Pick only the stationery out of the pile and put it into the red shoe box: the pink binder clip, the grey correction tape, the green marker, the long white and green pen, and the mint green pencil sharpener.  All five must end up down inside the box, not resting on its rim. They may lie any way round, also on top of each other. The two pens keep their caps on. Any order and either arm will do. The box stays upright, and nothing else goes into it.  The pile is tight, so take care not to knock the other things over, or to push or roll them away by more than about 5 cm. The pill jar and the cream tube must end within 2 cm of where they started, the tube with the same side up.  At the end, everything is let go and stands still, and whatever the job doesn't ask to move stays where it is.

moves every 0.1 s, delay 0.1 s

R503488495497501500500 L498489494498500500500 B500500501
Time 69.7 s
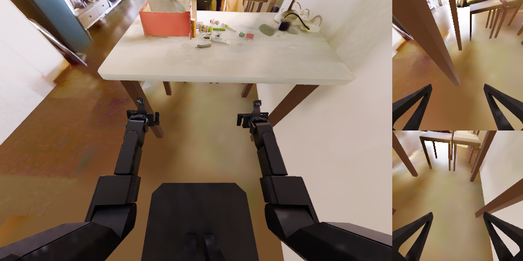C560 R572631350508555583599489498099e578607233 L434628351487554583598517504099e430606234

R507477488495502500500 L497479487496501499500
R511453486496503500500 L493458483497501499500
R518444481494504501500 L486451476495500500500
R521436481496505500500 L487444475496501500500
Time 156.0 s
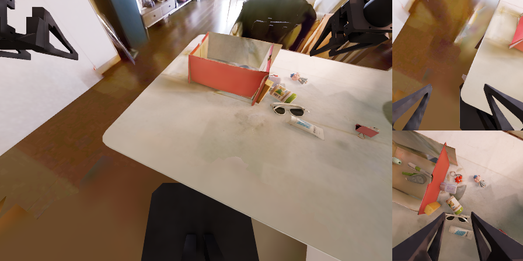C559 R592540334501591540600501495050e642496261 L426533320499586551600501500099e371509249

R519500484501505499505
R523499480501507499505e508496474
R532499475501510499500e511498465
R520500482500507500500
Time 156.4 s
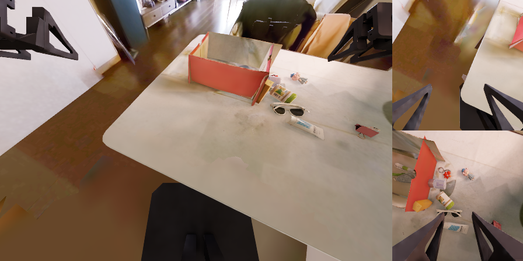C559 R600539328505591541599501485054e645497252 L426533319499586551600501500099e371509249

R517503483500505500500
R523502480500507500500
R532502475501510500500
R520502483500506500500
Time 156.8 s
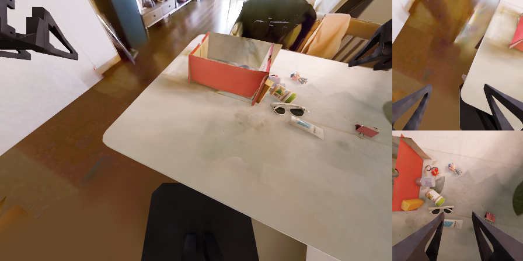C559 R610540321509591540597502474054e647499243 L426533319499586551600501500099e371509249

R517503484500506500506
R522503481500508499506
R530506475500510500500
R519505483500506500500
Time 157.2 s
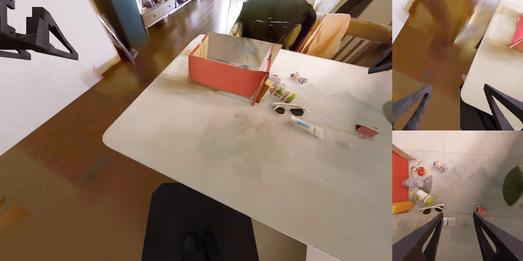C559 R619541315514592538593501463059e649502234 L426533319499586551600501500099e371509249

R517507484498506501500
R521509482497508501500
R528512478496511502500
R529518479493512503505
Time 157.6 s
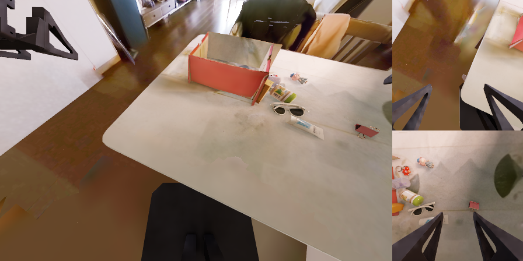C559 R627545308515593532589502454059e650505226 L426533319499586551600501500099e371509249

R526521484492511504505
R522520486492510504500
R516523488493507503500
R510523491494505502500
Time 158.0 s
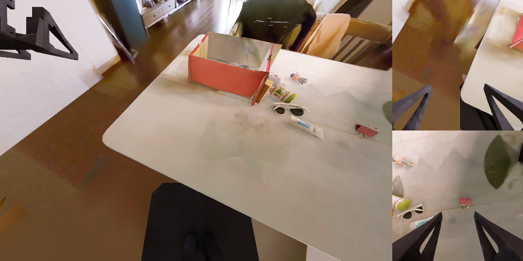C559 R634551304514596523583501444063e650507223 L426533319499586551600501500099e371509249

R507522491494504503500
R506518493495503502500
R506516493496503501500
R505515493497502501500
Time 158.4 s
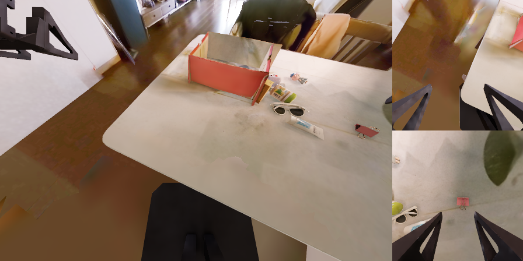C559 R636555303512597519581501442063e650507223 L426533319499586551600501500099e371509249

R504514493496502502500
R505514492496503502500
R505514494497503501500
R503513494497502501500
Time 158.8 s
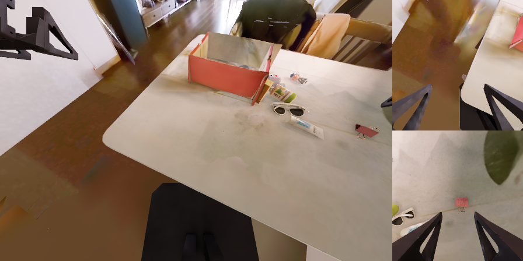C559 R636558302511598518580502441063e650507223 L426533319499586551600501500099e371509249

R503509494497502501500
R503507494497501501500
R503506495
R502506495
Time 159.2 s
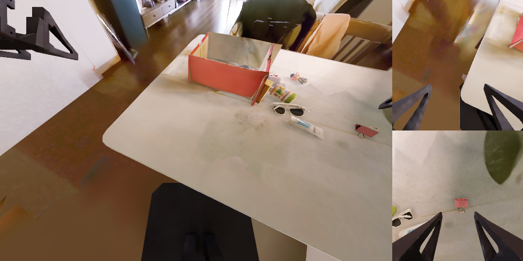C559 R637559302511598517580501440063e650507223 L426533319499586551600501500099e371509249

R502506495
R502506495
R502506496
R502506495
R502505496
R502504496
